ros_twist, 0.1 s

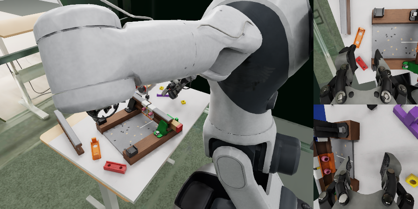R 348 -141 73, 53 40 -75, -17 -81 -56, 68. L 392 286 216, 48 -13 -87, -25 -97 0, 37. Camera -114 660 698, 44 -67 -60, -83 -55 0

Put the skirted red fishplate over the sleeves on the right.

right_twist: {linear: {x: 0.027, y: -0.075, z: -0.015}, angular: {x: -0.16, y: 0.35, z: -0.58}}
right_gripper: {position: 0.069}
left_twist: {linear: {x: 0.000, y: 0.000, z: 0.000}, angular: {x: 0.00, y: 0.00, z: 0.00}}
left_gripper: {position: 0.037}
